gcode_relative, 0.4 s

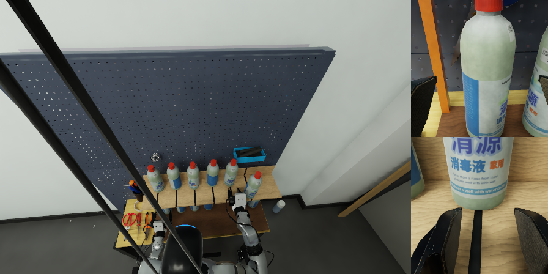R 352 -204 344, 98 16 -11, 16 -99 -1, 41. L 291 196 140, 100 9 -1, 9 -100 1, 81. Camera -41 -61 1145, 70 2 -72, 4 -100 1

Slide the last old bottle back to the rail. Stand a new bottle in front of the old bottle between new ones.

T1 G91 G1 X-57.1 Y-58.4 Z-0.4 A0.2 B0.1 C-3.1 S39.6
T2 G91 G1 X0.0 Y0.0 Z0.0 A0.0 B0.0 C0.0 S81.7
